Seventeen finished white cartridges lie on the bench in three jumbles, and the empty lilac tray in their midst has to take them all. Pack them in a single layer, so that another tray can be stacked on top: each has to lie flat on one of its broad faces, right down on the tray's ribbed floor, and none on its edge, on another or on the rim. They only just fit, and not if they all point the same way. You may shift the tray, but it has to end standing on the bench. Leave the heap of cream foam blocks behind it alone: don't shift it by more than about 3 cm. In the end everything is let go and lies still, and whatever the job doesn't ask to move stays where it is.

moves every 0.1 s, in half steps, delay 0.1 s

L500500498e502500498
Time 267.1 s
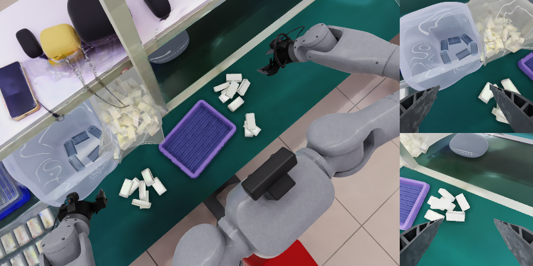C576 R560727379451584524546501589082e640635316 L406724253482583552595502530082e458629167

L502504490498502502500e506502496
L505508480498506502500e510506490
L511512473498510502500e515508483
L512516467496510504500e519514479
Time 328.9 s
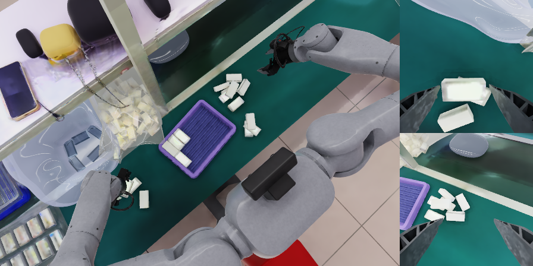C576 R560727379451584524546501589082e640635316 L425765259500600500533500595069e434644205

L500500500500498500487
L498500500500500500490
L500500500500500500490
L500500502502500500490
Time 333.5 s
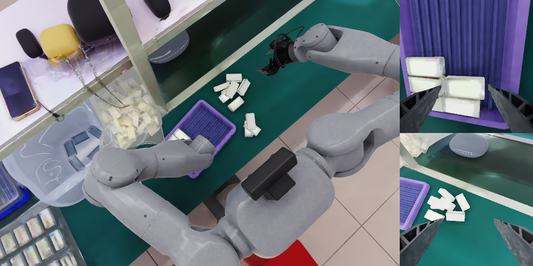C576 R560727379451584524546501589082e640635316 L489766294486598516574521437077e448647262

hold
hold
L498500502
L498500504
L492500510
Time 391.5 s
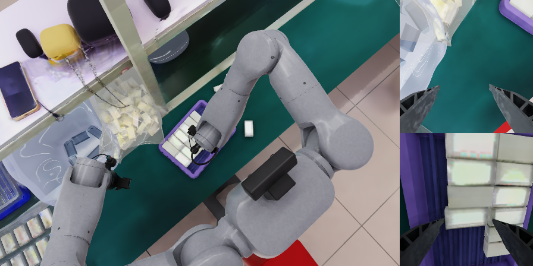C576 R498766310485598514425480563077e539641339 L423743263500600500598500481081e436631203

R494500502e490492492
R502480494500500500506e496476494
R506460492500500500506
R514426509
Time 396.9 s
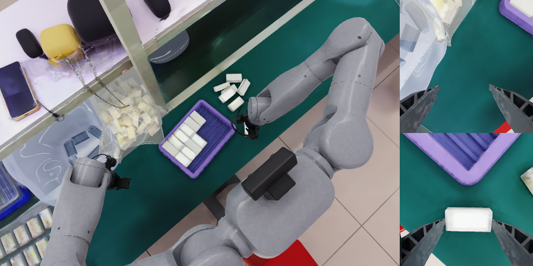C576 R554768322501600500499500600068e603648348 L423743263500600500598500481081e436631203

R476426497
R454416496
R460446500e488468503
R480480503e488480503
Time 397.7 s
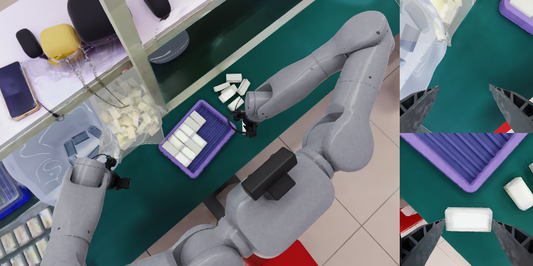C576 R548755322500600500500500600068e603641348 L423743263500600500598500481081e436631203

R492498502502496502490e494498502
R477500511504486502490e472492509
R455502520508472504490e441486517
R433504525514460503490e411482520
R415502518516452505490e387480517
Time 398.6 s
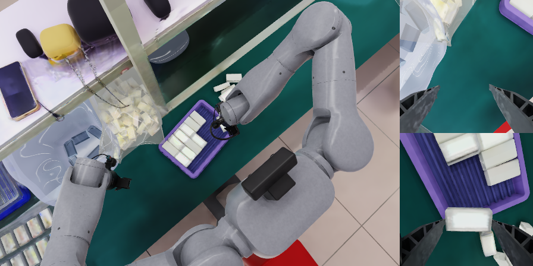C576 R517755323488599513442483580068e567636349 L423743263500600500598500481081e436631203

R414504454508450502490e393494471
R434504459508462502490e419498472
R461504472504476502490e449500480
R485502487502490500490e480500491
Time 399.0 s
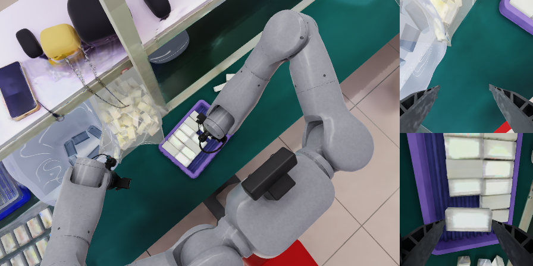C576 R506756316484598513426480564068e553635346 L423743263500600500598500481081e436631203

R496502500
hold
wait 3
R502510498
R504522496
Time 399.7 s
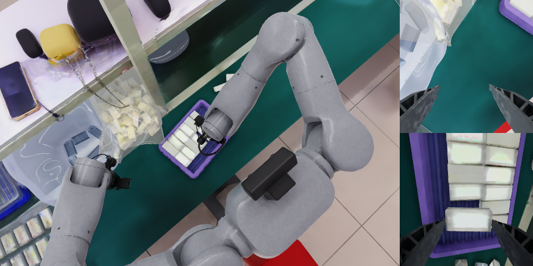C576 R505757315484598514426479564068e550636345 L423743263500600500598500481081e436631203

R506530498
R504532500e475510489
R502530500e473508487
R500524500
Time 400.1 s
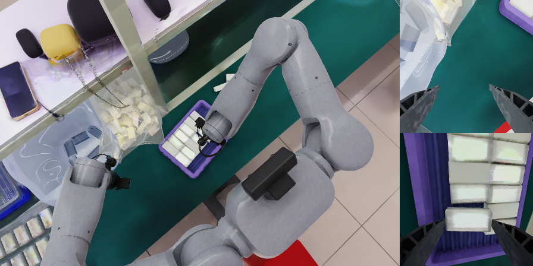C576 R506763315484598514426479563068e548639344 L423743263500600500598500481081e436631203

R498520496
R494518492
R496510492
R498502496
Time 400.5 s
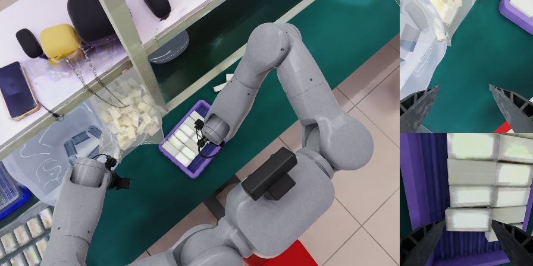C576 R505766314484598514425479563068e546641343 L423743263500600500598500481081e436631203

R500500498500498500514
R500500500500498500510
R500500500500500500505
hold
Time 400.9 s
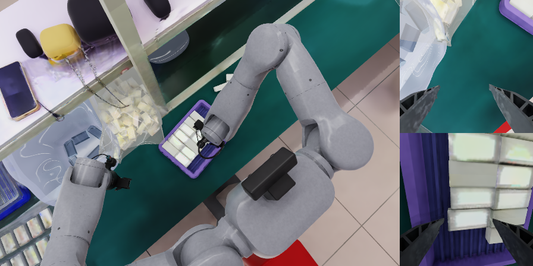C576 R505766314484598514425479563078e545641343 L423743263500600500598500481081e436631203

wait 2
R498500502
R496500502
R490500508
R483500513
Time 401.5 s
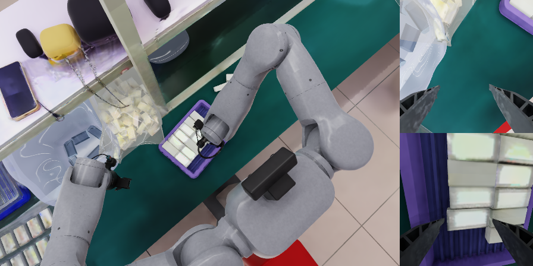C576 R505766315485598513425480563077e545641343 L423743263500600500598500481081e436631203

R486498511e490492492
R492498504e492492494
R504480498502500500506
R510462494500500500506
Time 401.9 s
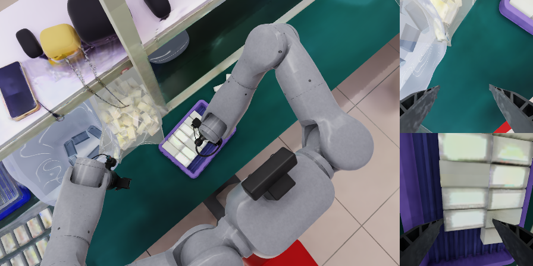C576 R503765316485598514425479563079e546637342 L423743263500600500598500481081e436631203

R517426511
R522400535
R510432534
R499474516
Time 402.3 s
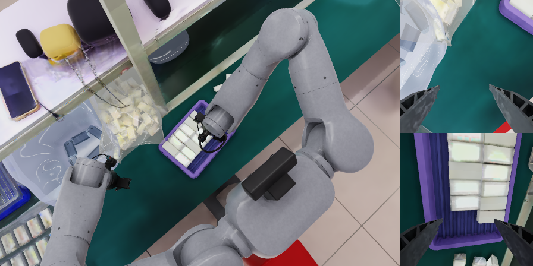C576 R506750319484598513425479563082e551627343 L423743263500600500598500481081e436631203

R502498502
hold
hold
R508502506498504498500e504498502
R521510527492518500500e520496507
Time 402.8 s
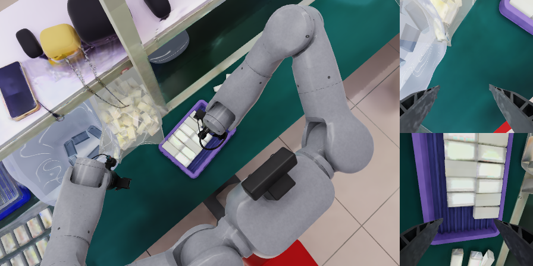C576 R507750319485598513426480564082e555625344 L423743263500600500598500481081e436631203

R537518554486538503500e545496516
R554524584482556507500e567496521
R565524599479570513500e585494520
R577522612479580519500e599496517
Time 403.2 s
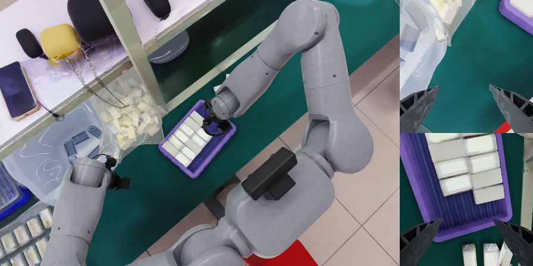C576 R517755332483598505455488588082e565625346 L423743263500600500598500481081e436631203

R584518622481584525500e607500513
R596516624485586529500e608506507
R602514621491582530500e604510501
R605512607497574528500e594514496
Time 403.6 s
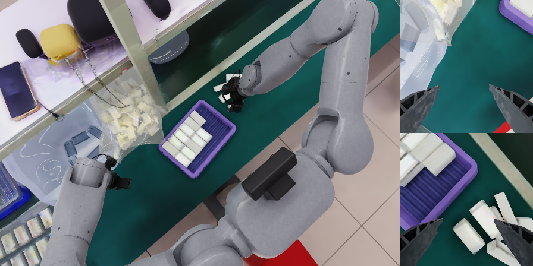C576 R534758356465593508514496599082e584625348 L423743263500600500598500481081e436631203

R600508589501564522500e580514492
R585506562503548516500e562512491
R554504537502528510500e538510494
R523502517502512504500e516504497
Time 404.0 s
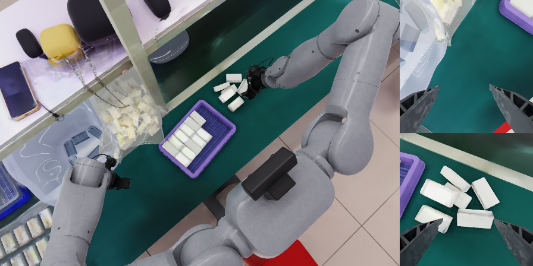C576 R550759369459589522547499588082e597627347 L423743263500600500598500481081e436631203

R504500508
hold
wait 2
R496510504
R490522506
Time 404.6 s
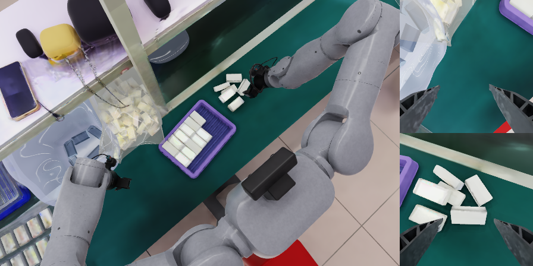C576 R551760370459588524548499588082e598629347 L423743263500600500598500481081e436631203

R488528507498502500500
R490528506
R494524504
R496518502
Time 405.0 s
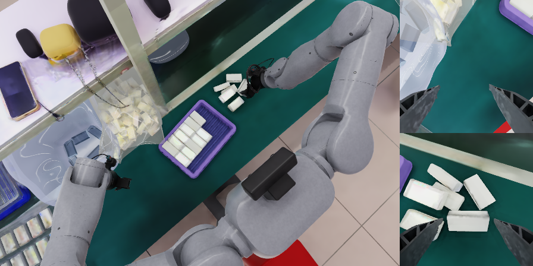C576 R548765371459588524549500587082e596633349 L423743263500600500598500481081e436631203

R496510502
R496504502500500500476
R496502500500500500476
R498500500500500500487
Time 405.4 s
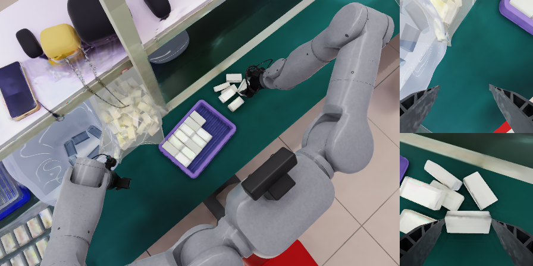C576 R548766372459588524550500587068e595634349 L423743263500600500598500481081e436631203

R498498500500498500491
R500498500500498500491
R500496502500500500491
R500474500
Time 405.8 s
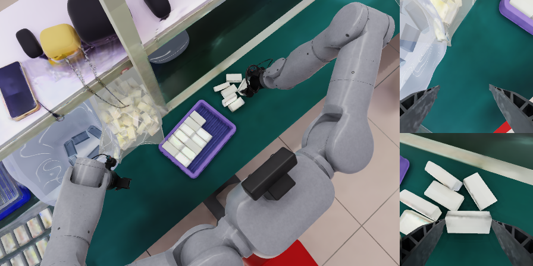C576 R548766372459588523549500587068e596632348 L423743263500600500598500481081e436631203

R500450498
R481426485
R467412472
R473442481
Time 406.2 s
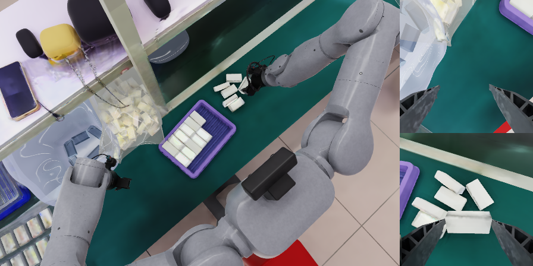C576 R546753368460589523550500587068e598625346 L423743263500600500598500481081e436631203

R486476499
hold
hold
hold
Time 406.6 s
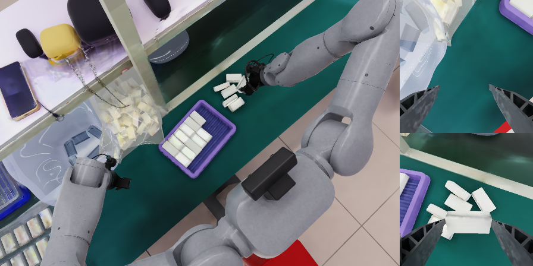C576 R545751368459588523550500587068e597621344 L423743263500600500598500481081e436631203

R498500498500494498490e494498500
R488502493502482490490e478494503
R471504487503468480490e454490508
R455504482505454474490e432488509
R447506476506442466490e414490508
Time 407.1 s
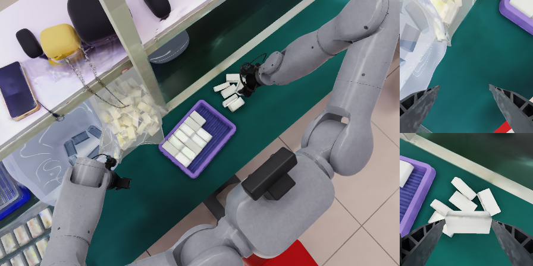C576 R539752364469594515525492597068e587620345 L423743263500600500598500481081e436631203

R441508471510434459490e398494505
R430510463512428459490e386502499
R422510456514428459490e382510494
R416510450518430461490e381518486
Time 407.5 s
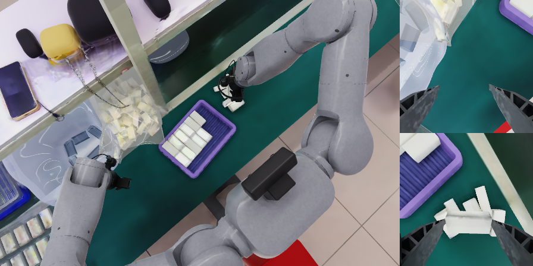C576 R528753358490598514478484596068e570620345 L423743263500600500598500481081e436631203

R409508442520434465490e385524479
R407506434521440471490e393528473
R409502430517446479490e406530470
R421500434513456485490e427526471
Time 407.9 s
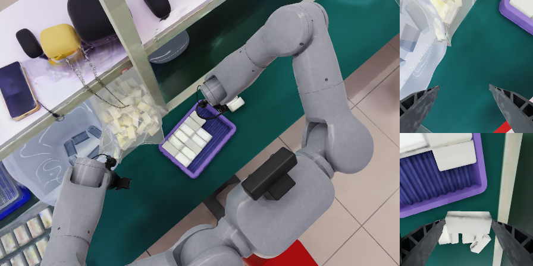C576 R511753347503596527437480575068e550624341 L423743263500600500598500481081e436631203

R439500447512470491490e445522477
R462502464508482496490e467516484
R483502485502492500490e486506493
R494500496
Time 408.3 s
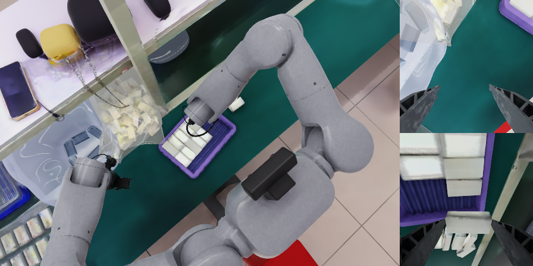C576 R503753339502594533426480564068e541627338 L423743263500600500598500481081e436631203

hold
hold
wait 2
R502512498502500498490
R502524498
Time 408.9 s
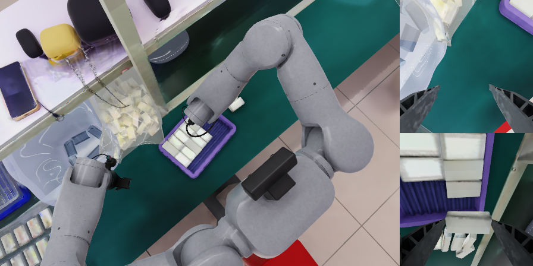C576 R502754340502594534426479563068e540628337 L423743263500600500598500481081e436631203

R504532496502500498490
R506528496504502498490e465508476
R506528496e461504470
R498526502
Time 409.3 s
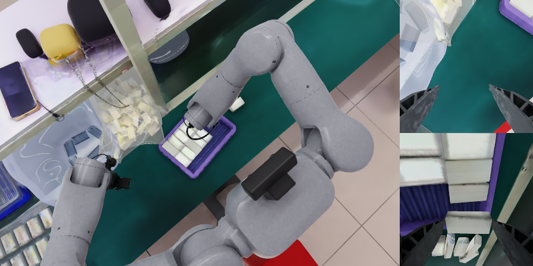C576 R503759338503594535426479564068e536631335 L423743263500600500598500481081e436631203

R498530502
R500528500
R498522496e479510483
R492516492e475504479
